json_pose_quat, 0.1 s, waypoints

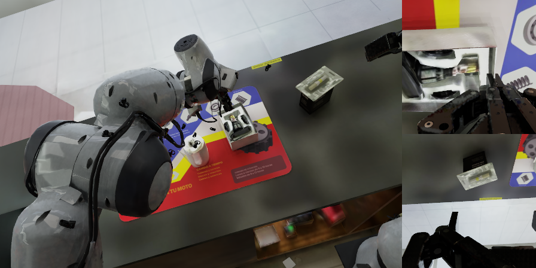R 350 -391 413, 49 1 -87, 2 100 2, 88. L 584 -91 68, 2 -25 -97, 100 6 0, 3. Camera 0 0 876, 54 4 -84, -23 -95 -19
{"right": {"position": [0.350, -0.391, 0.413], "rotation": [0.254, 0.014, 0.967, 0.008], "gripper": 0.088}, "left": {"position": [0.584, -0.091, 0.068], "rotation": [0.092, 0.678, 0.724, -0.086], "gripper": 0.003}}

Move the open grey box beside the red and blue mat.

{"left": {"position": [0.574, -0.100, 0.103], "rotation": [0.088, 0.678, 0.725, -0.083], "gripper": 0.000}}
